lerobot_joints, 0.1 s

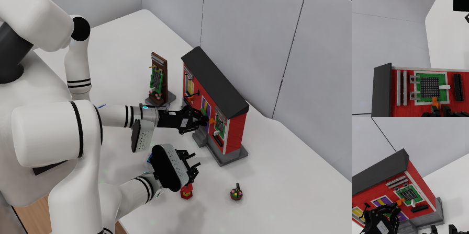R joints -16 93 -155 -115 -67 40 125, 303 -160 161, 86 21 -46, -5 -87 -50, 22. L joints -70 -122 19 -67 24 78 120, 423 -60 143, 86 -43 -26, -27 5 -96, 13. Camera -104 -627 989, 41 54 -73, 80 -60 0
{"right_j1.pos": -16.1, "right_j2.pos": 92.8, "right_j3.pos": -154.8, "right_j4.pos": -115.0, "right_j5.pos": -67.1, "right_j6.pos": 40.4, "right_j7.pos": 125.0, "right_grip.pos": 35, "left_j1.pos": -69.7, "left_j2.pos": -122.4, "left_j3.pos": 18.9, "left_j4.pos": -67.1, "left_j5.pos": 24.4, "left_j6.pos": 78.0, "left_j7.pos": 120.2, "left_grip.pos": 21}

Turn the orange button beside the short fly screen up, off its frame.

{"right_j1.pos": -16.1, "right_j2.pos": 92.8, "right_j3.pos": -154.8, "right_j4.pos": -115.0, "right_j5.pos": -67.1, "right_j6.pos": 40.4, "right_j7.pos": 125.0, "right_grip.pos": 35, "left_j1.pos": -70.3, "left_j2.pos": -123.1, "left_j3.pos": 18.2, "left_j4.pos": -63.8, "left_j5.pos": 24.2, "left_j6.pos": 75.1, "left_j7.pos": 119.4, "left_grip.pos": 19}
